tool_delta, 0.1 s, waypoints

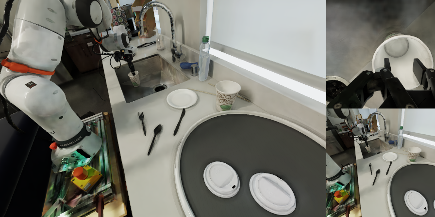R -326 488 1003, -1 100 -3, -40 2 92, 39. Camera 435, -10 67 73, 99 15 0

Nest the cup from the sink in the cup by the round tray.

R501501509496499501511
